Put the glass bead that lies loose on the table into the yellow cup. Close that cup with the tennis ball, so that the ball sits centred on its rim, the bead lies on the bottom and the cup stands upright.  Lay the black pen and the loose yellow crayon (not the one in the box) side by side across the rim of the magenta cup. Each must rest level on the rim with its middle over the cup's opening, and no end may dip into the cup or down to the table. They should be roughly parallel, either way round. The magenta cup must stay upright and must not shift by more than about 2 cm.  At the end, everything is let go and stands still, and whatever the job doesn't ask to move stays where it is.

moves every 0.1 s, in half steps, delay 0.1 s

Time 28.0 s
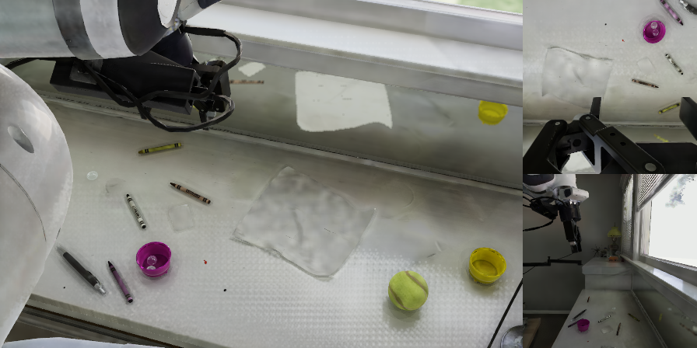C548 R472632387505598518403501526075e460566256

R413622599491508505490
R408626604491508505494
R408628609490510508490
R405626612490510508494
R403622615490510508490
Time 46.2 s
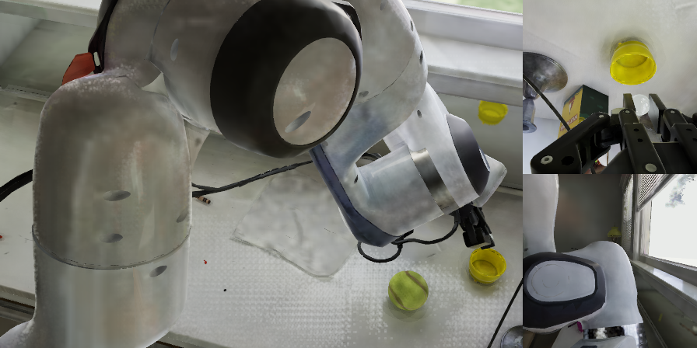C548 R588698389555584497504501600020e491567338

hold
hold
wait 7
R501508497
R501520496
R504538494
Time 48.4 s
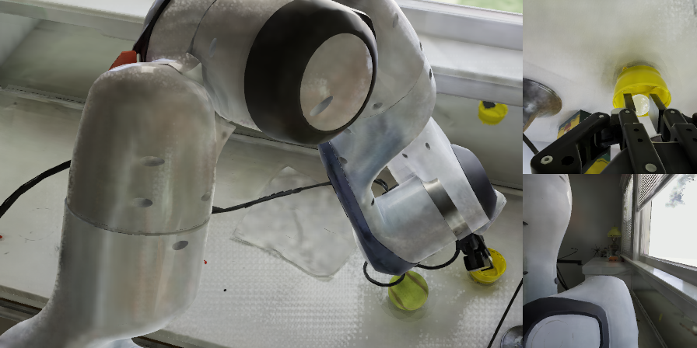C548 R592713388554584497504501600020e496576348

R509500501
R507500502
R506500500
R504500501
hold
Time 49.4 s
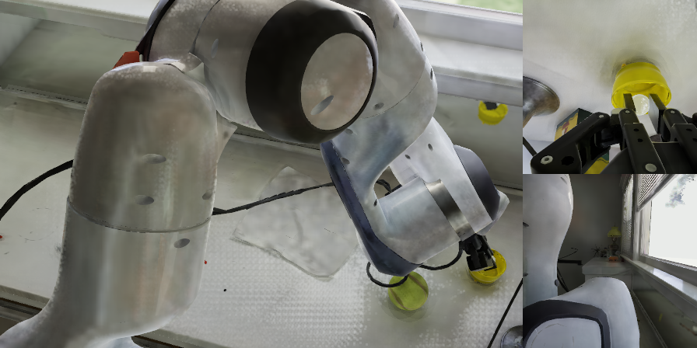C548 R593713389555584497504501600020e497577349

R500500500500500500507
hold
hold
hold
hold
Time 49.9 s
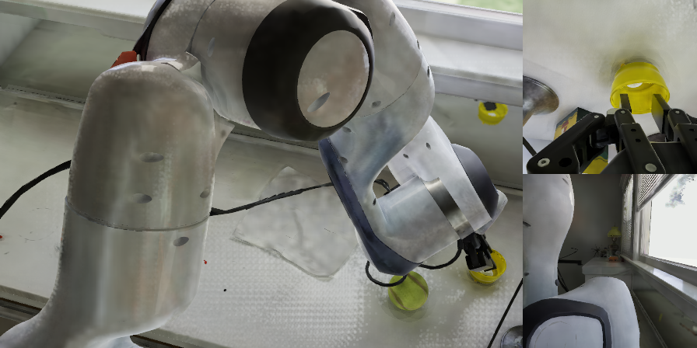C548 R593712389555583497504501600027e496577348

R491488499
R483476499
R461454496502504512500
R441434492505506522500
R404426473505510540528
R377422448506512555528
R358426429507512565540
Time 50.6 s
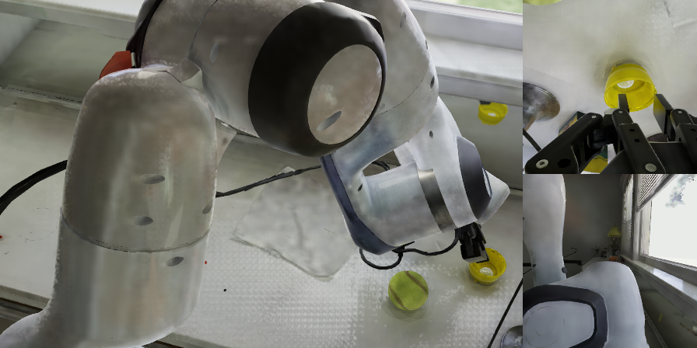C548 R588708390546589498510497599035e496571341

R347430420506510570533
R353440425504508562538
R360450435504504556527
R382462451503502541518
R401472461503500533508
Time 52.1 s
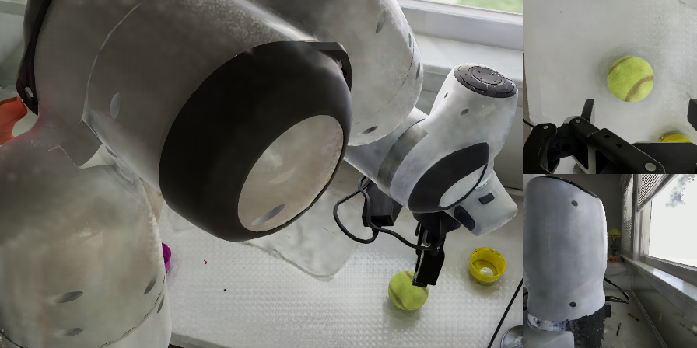C548 R558695376499600500522500598087e486557317

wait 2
R503504501
R503504503
R503504503
R503504503
R503504503
R503504503
R503504503
R503516503
R503530503
R503552503
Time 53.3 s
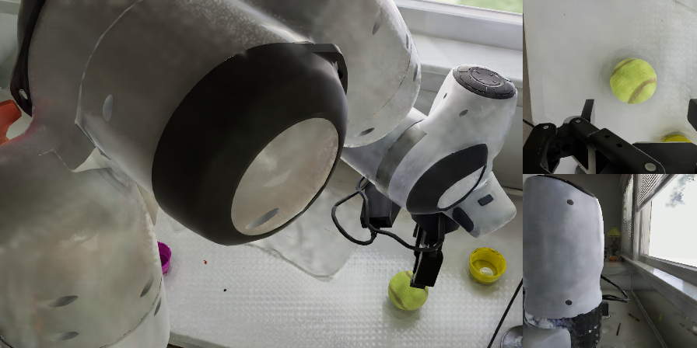C548 R557695375498600500521501598087e486557317

R506572506
R506590506
R506600506
R506594504
R508582504
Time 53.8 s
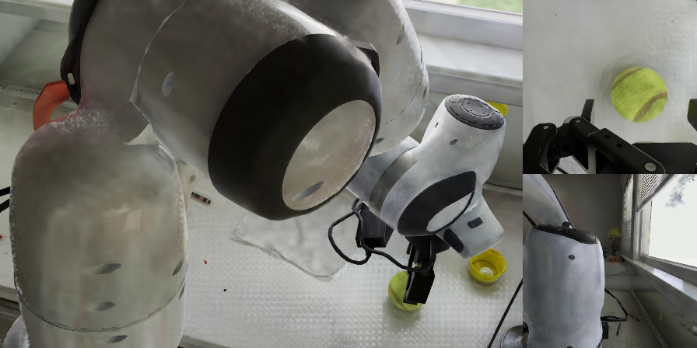C548 R556708375497600499522501598087e492561323

R508560506
R511542507
R513522508
R514510510
R514502510
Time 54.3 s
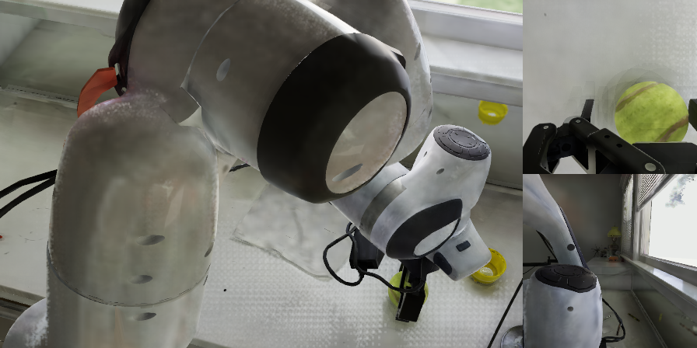C548 R556718375497600499522502598087e497565329

R514500510
R514500510
R513500508
R511502507
R508502504
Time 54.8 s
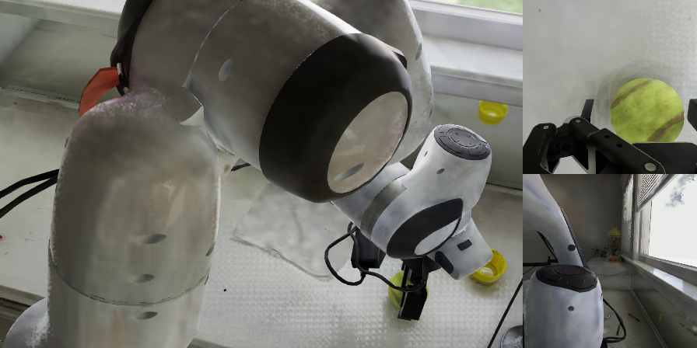C548 R557718375498600500522501598087e498565329

R503502503
hold
hold
hold
R499500498500500500460
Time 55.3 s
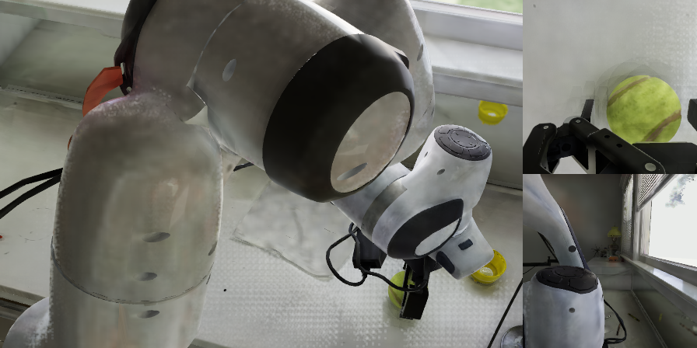C548 R558719376499600500521500598087e498566330

R499500498500500500460
R499500498500500500460
R499500498500500500460
R499500498500500500460
R499500498500500500460
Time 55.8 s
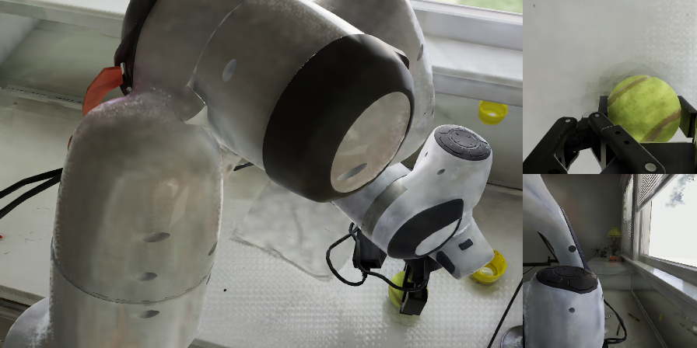C548 R558719376499600500521500598064e498566330

R499500498500500500460
hold
R504486501
R509472503
R524444509497500491490
R535418511496500480490
R565404523490502463490
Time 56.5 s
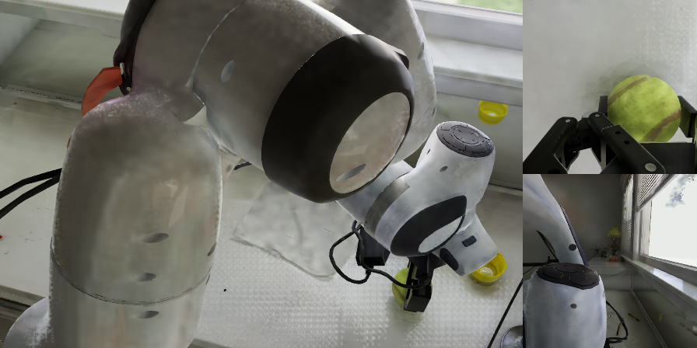C548 R560716377501600501521499598064e497565330

R585402533485504450490
R603414544484506440490
R614428551487506435490
R611444549489506441490
R606458547491506448490
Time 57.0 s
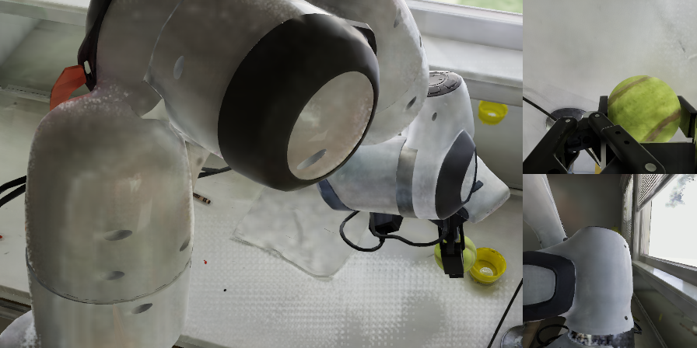C548 R577701383533594492519501598064e492564330

R589470538493504460490
R573478530494504468490
R551486521495504478490
R534488512497504486490
R522488508499504490490
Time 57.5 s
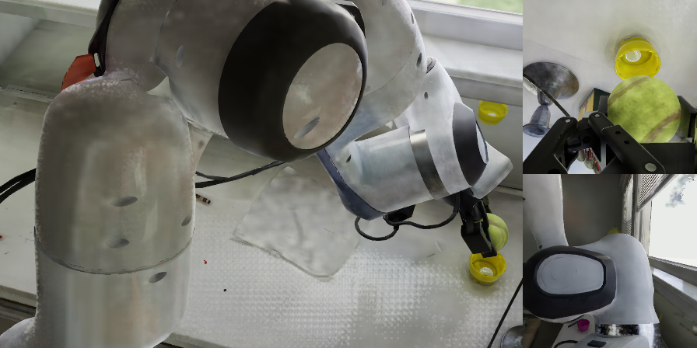C548 R590697389550586489520501598064e492567337

R516488503499504492490
R513486502499504492490
R511488501499504492490
R509490501498502494490
R504494501
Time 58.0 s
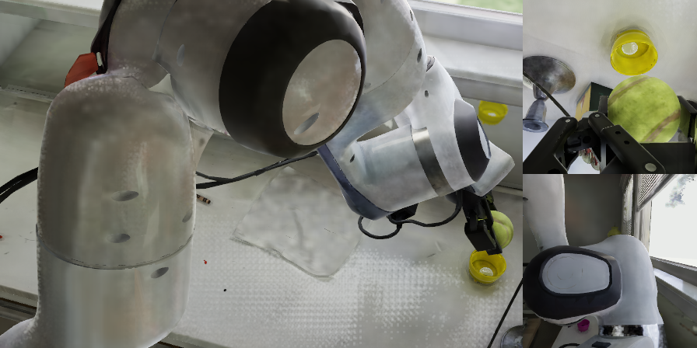C548 R591696389553584489521500598064e492568338

R502496499
R501498497
hold
hold
hold
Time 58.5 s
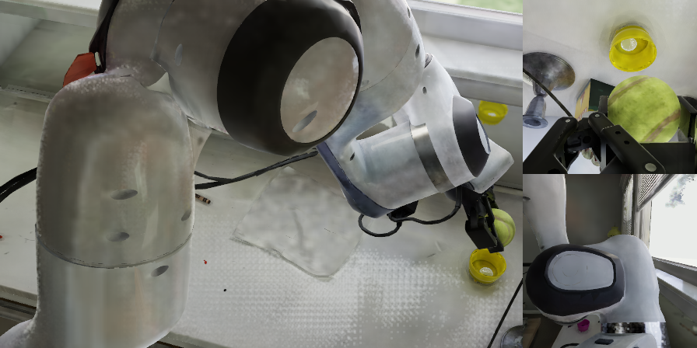C548 R592696389554583488522501598064e491568339

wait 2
R498514501
R498526501
R498548501
R499564504
R508572506
R519574506
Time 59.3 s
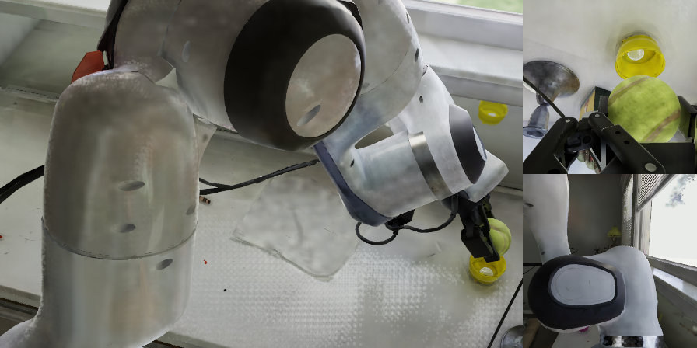C548 R591701388553583485522503597064e492570342

R525562506
R528548508
R526534508506498500490
R522524508506498500490
R515516508507498502490
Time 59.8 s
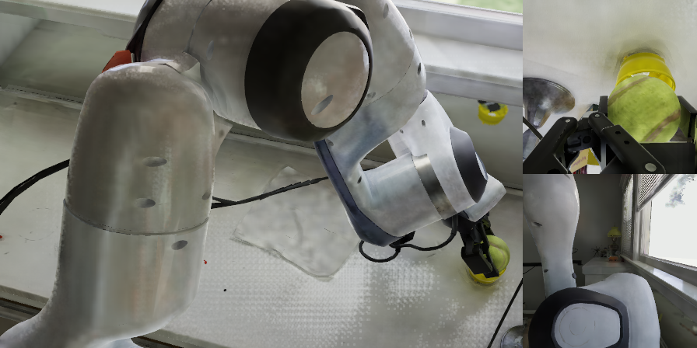C548 R594711387554583484522504597064e495576349

R509510508507498502490
R504506507507498502490
R503506508507498502490
R501506508507498502490
R501506508507498502490
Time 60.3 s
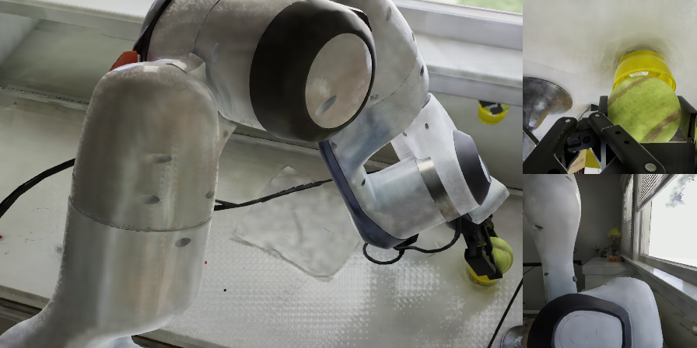C548 R596712388554583485522503597064e496578350

R501506504505500503490
R501504502
hold
R497502503
R495502504
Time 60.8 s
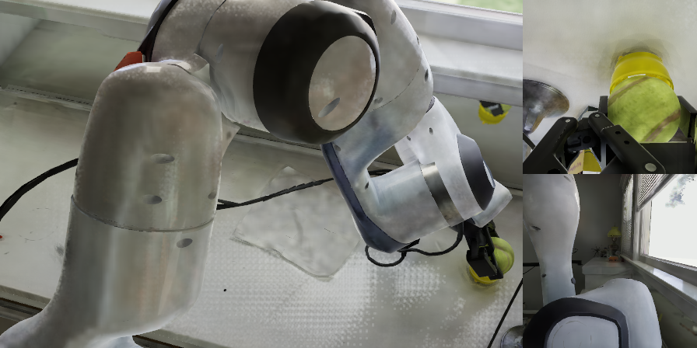C548 R596712388554583487522501598064e497578349

R497500503
hold
hold
hold
R499498498500500500518
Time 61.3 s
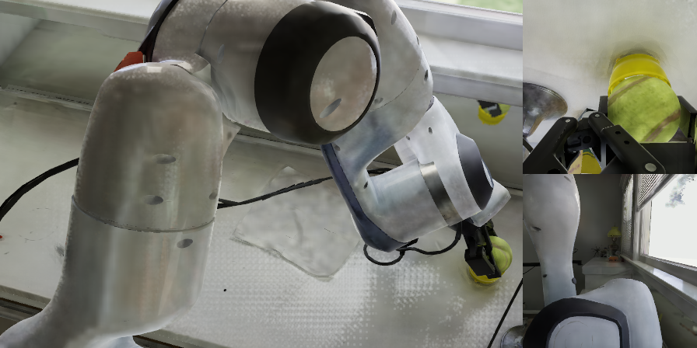C548 R596713389553584487522501598064e497578349

R499498498500498500518
R499498498500498500518
R499498498500498500511
hold
hold
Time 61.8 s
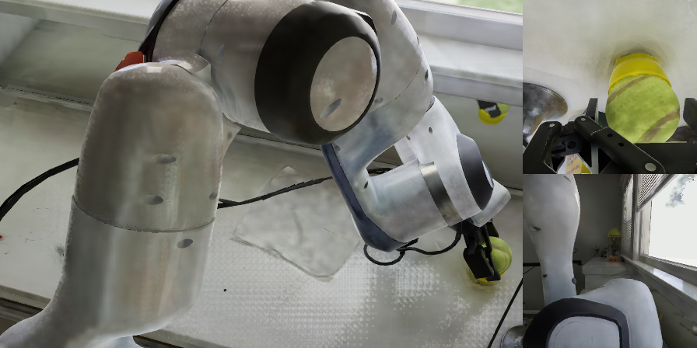C548 R596713389553584487522500597081e497578349

hold
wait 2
R499498496
R499500496
R497500497
R497500497
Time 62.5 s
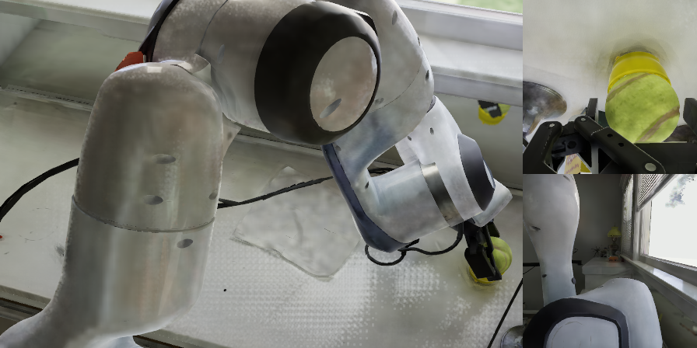C548 R596712389553584488522500598081e497578349

R495500497
R496500499
hold
R490486501
R482474504
R466450507
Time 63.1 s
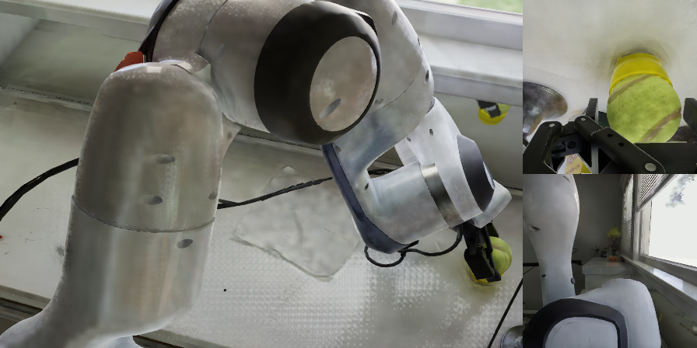C548 R596712389553584488521500598081e497577349

R452428508
R421408516495498504500
R396396522494496508500
R362420542494494513500
R339450554495492516500
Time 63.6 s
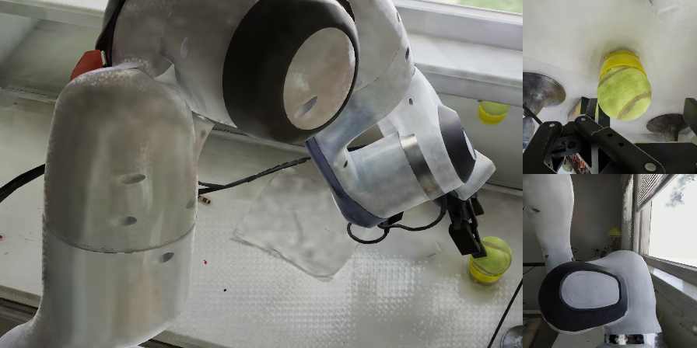C548 R586700394553584490518500598081e490570343

R327482562496490518492
R328500566493490517492
R334508566493490517487
R339510568493490517493
R343508572493490517488
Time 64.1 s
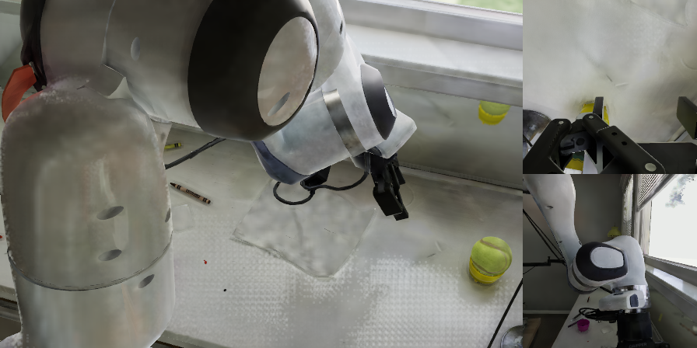C548 R555697409546589495508502600069e481564336

R344506571493490517494
R348504574493488517488
R349504578495488516493
R350504582494488515487
R351508585494488515492
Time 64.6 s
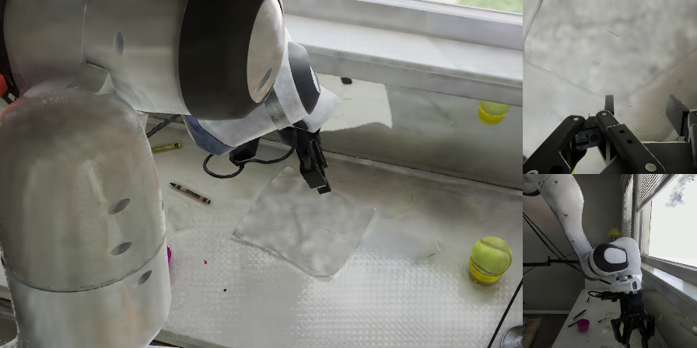C548 R523699424536593499497503600053e475564339

R350512588494486515487
R351518592492486515493
R350522592492488515488
R350526594492488515493
R346526596494488515489
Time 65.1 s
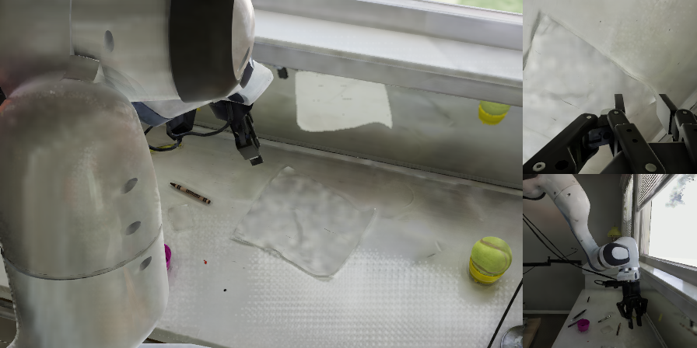C548 R494699439527596503485501599034e469566343

R346528596494488515493
R348528595494490513495
R350528594494490513500
R368528584493492511500
R386526574492494509500
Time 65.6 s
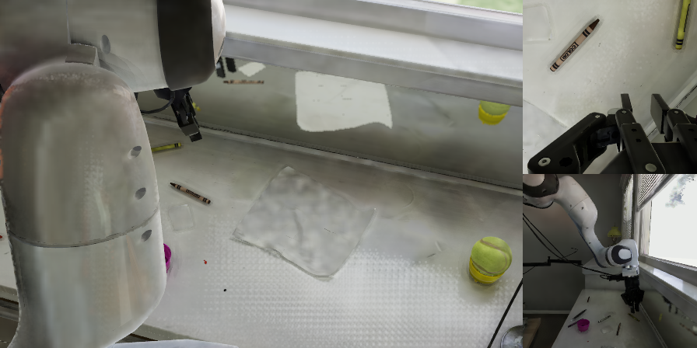C548 R465701455520598507475498597025e464572352

R417524555492498507500
R440522541494500506500
R465518527493502504500
R477516514493504504500
R485514507493504504500
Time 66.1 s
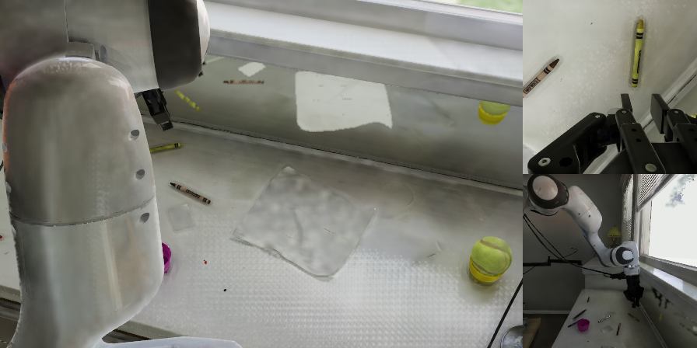C548 R453703464517598508471497596025e460578358

R486512503491504505500
R485512501491504503500
R487512500492504503500
R488510502494504502500
R491510503
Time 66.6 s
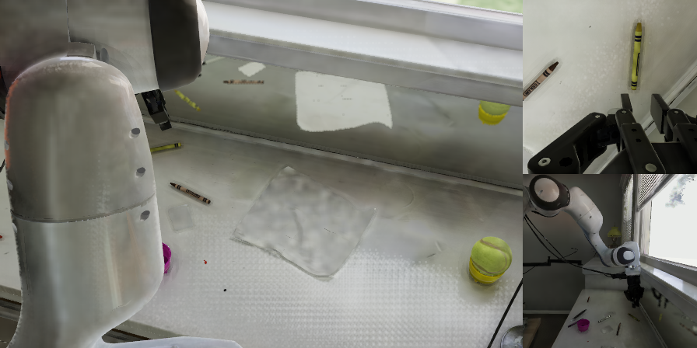C548 R452704464517598506472499596025e460579359

R494506502
hold
hold
R501496497
R501496497
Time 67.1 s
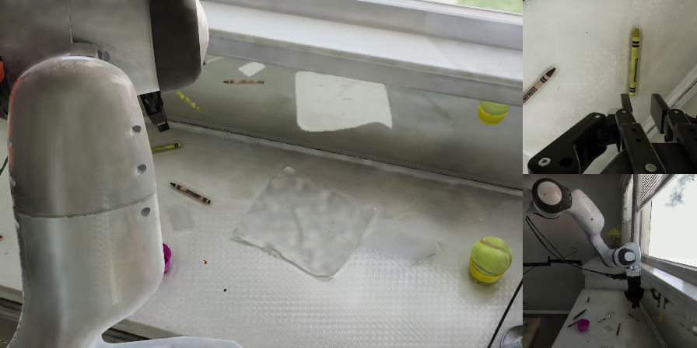C548 R451705465516599504473501596025e459581361

R501496497
R501496497
R501496497
R501496497
R501496497
R501496497
R494508496
R490518495
R481540494
R474560492
R481576494500500500500
R490584501
R499574509
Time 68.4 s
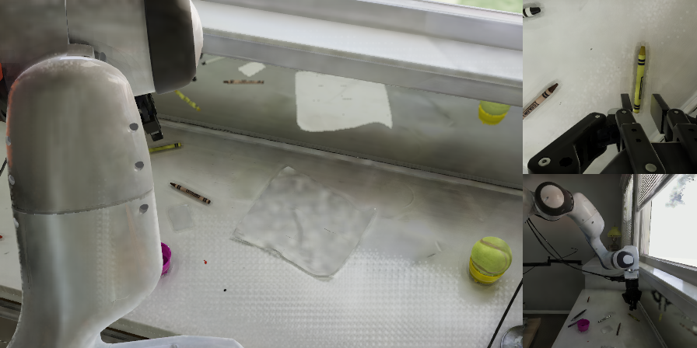C548 R447711462516599502471503596025e458583362

R507560515506502500500
R508542516508502499500
R504528520508502499500
R504520518508502499500
R502518518506502500500
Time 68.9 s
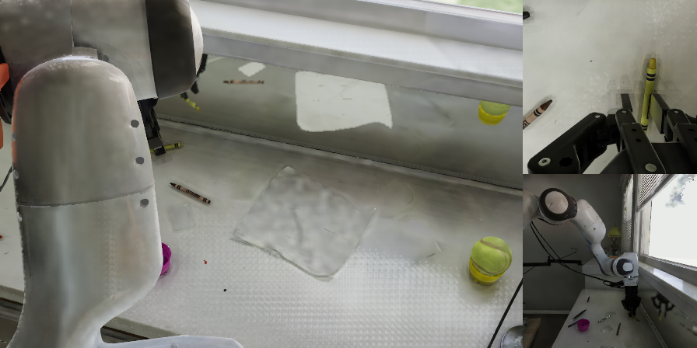C548 R448719462515599501471503596025e457587365

R501516516506502500500
R501516516506502500500
R501516516506502500500
R501516516506502500500
R501516516506502500500
R503514514506502498500
R504510511
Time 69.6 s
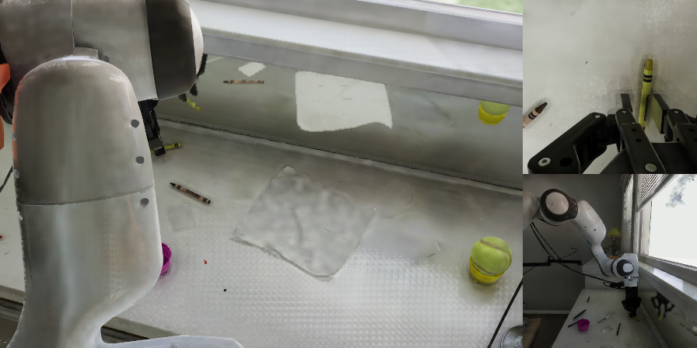C548 R448720463515599503472502596025e457588365

R503504508
hold
hold
hold
hold
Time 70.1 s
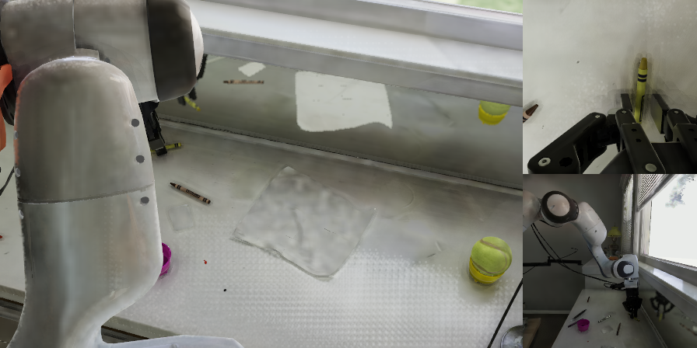C548 R448721464516599504472500596025e457589366

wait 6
R501498496500500500474
R501498496500500500474
R501498496500500500478
R501500496500500500488
R501500496500500500493
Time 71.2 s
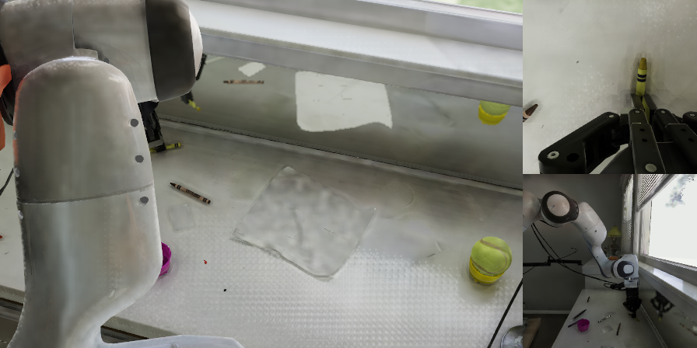C548 R448721464516599504472500596006e457589366

R501500496500500500493
R501500496500500500493
hold
R499486490
R497472484
R492446469499488503493
R489420455497476503493
R492418420496456506493
R497424389496438506493
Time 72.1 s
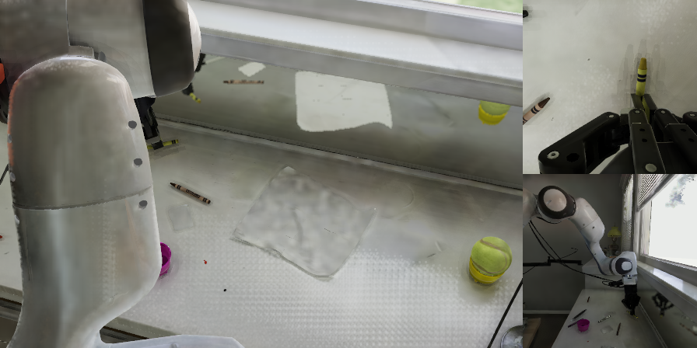C548 R447716461516599505467500594006e458584362

R506442367496428506493
R512456359496424506493
R514466358497422505493
R514468365497422505493
R513466369499422504493
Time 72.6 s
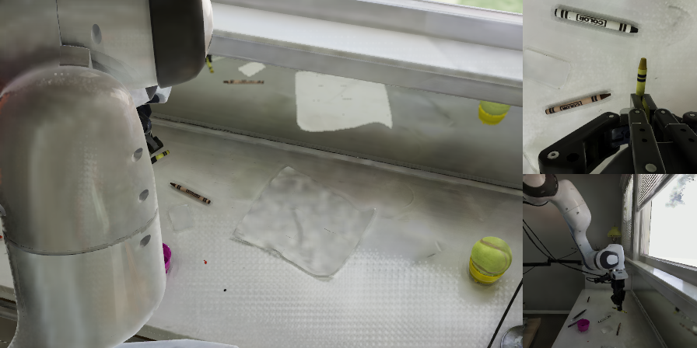C548 R447708440511599507431502573006e462569347

R513464374501420504493
R511462376503422503493
R511462376506422504493
R513460374507422502493
R514460371509422501493
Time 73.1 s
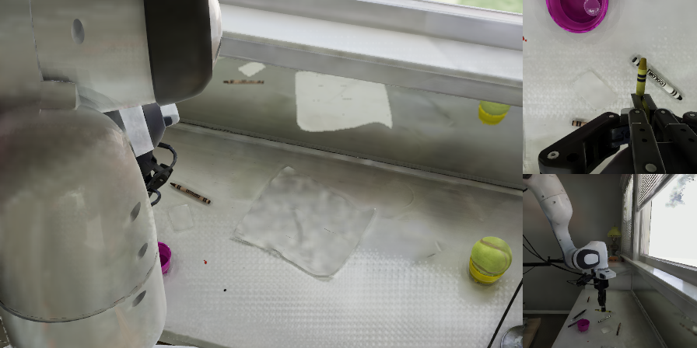C548 R448705417504599510405500533006e464559330

R514458379508430499493
R516458389510438499493
R510462417510452499493
R508466441510464499493
R504474469508476499493
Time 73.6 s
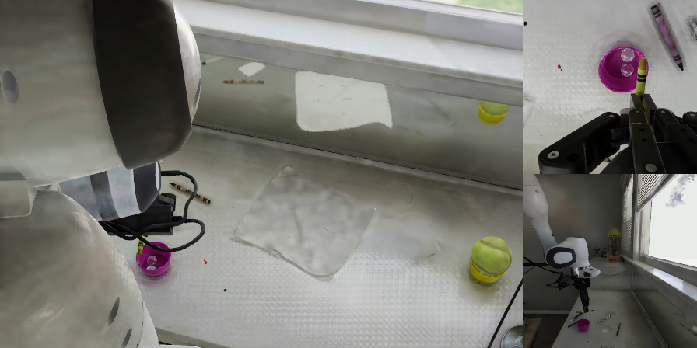C548 R450701395499599513400500495006e463554310

R502478493506486500493
R500484506504490501493
R498486513505494503493
R499490515503494503493
R499490515503494503493
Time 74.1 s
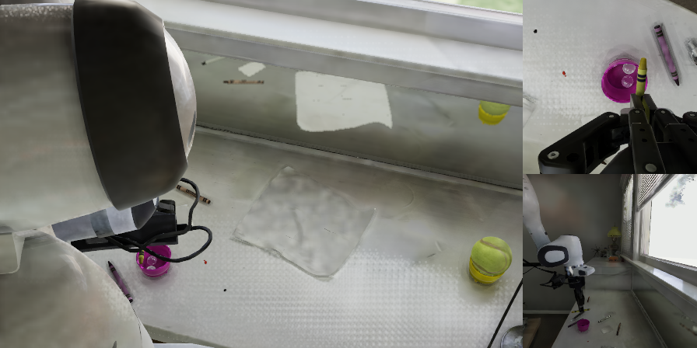C548 R451699391499599515401501489006e463553302

R498490513
R497492511
R497494509
R498496507
R499498504
